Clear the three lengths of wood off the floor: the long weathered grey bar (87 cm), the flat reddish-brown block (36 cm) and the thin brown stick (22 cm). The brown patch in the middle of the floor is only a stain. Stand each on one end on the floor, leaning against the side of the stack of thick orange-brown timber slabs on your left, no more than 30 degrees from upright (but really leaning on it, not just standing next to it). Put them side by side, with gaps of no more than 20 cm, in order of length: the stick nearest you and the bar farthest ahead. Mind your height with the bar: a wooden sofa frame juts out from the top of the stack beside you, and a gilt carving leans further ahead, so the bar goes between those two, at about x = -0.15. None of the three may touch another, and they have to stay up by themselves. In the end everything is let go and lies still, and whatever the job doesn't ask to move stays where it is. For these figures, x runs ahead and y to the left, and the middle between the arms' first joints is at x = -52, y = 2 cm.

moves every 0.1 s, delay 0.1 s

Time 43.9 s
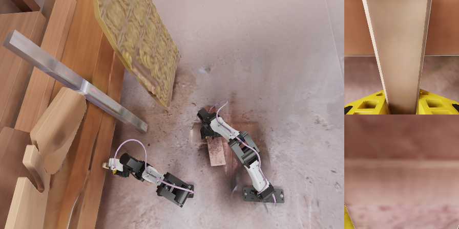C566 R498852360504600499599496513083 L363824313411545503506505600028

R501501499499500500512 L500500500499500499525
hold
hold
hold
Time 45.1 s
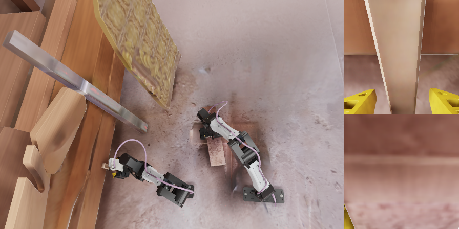C566 R498852359504600498599496514094 L363824313411546502505505600053

R499493500502499501500 L508496500502502503500
R499487501503499502500 L517492500504504506500
R499479501505500503500 L529490501505507506500
R500470501507500504500 L537493502505510503500
R502464500507500505500 L540504515502514495540
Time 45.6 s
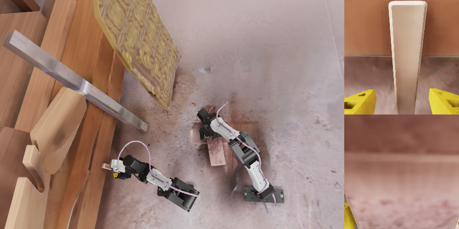C566 R498850359503600500599497514094 L368818312408539506507501600053

R505463500507501504500 L541516524498517487540
R506472499506501503500 L535526524495516484523
R513476495504501501500 L534528524494514482500
R520477493503502500500 L535522525496514484500
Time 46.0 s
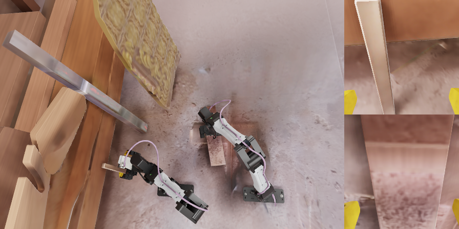C566 R499840359499600506599501513094 L380819319413545521524500597093

R524475494503503500500 L536518528497514486500
R527473494503503500500 L537516525496513486500
R528474493504503499500 L538516524496512487500
R529478492503502499500 L537514522495511487500
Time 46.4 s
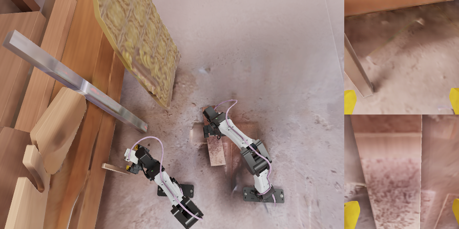C566 R504834357498600508600501509094 L390821328423555533539499592094

R530479490503501498500 L538514519495510488500
R531479491503501498500 L538514516493510488500
R530480491503501498500 L537514514493510489500
R531480491503501498500 L538512513493510489500
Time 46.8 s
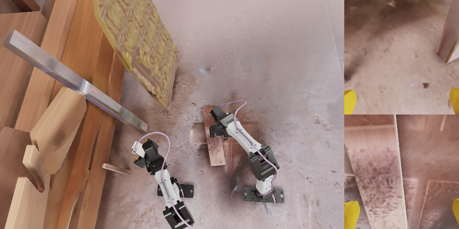C566 R513827354498600509600501506094 L402823337435563542553498585094

R531480490503501498500 L540512512492510489500
R530481490503501497500 L539511511492510489500
R530481489503501497500 L540510510492510490500
R531482488503501497500 L541510509492510490500
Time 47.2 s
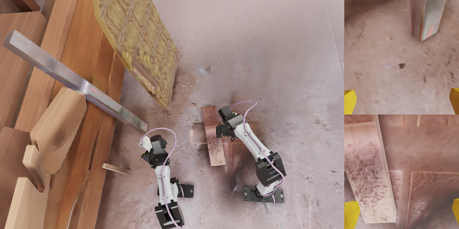C566 R521821352499599511600501502094 L415825343447572546564498577094

R531483488503501497500 L542511509491511490500
R531482488503501497500 L542509508491511490500
R530482488504501497500 L543510508491511490500
R530483487503500497500 L545510507490512490500
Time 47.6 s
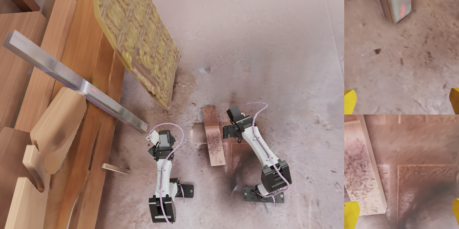C566 R529815348500599513600500498094 L428826348459579546574498568094

R529484486503500497500 L546511507490512490500
R529485487503501497500 L546510506490511491500
R528486486503501497500 L546510506489511491500
R522490490502500497500 L533509501491508493500
